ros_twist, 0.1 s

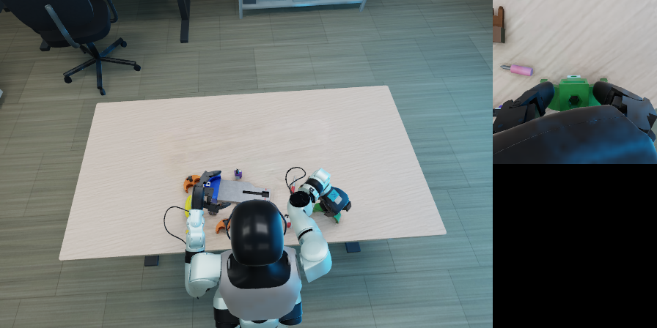R 253 -302 74, 14 -10 -98, -52 -86 1, 44, tips -13 55 128, -13 107 126, -47 42 56. L 276 103 224, 29 -96 -5, 88 25 40, 94, tips 19 25 124, 20 135 130, 46 40 54. Camera -112 27 1105, 47 -1 -88, -5 -100 -2

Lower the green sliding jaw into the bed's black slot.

right_twist: {linear: {x: -0.002, y: -0.003, z: -0.005}, angular: {x: -0.02, y: 0.02, z: 0.01}}
right_gripper: {position: 0.050}
right_thumb: {thumb_x: 0.000, thumb_y: 0.000, thumb_z: 0.000}
right_index: {index_x: 0.000, index_y: 0.000, index_z: 0.000}
right_middle: {middle_x: 0.000, middle_y: 0.000, middle_z: 0.000}
left_twist: {linear: {x: 0.000, y: 0.000, z: 0.000}, angular: {x: 0.00, y: 0.00, z: 0.00}}
left_gripper: {position: 0.094}
left_thumb: {thumb_x: 0.000, thumb_y: 0.000, thumb_z: 0.000}
left_index: {index_x: 0.000, index_y: 0.000, index_z: 0.000}
left_middle: {middle_x: 0.000, middle_y: 0.000, middle_z: 0.000}
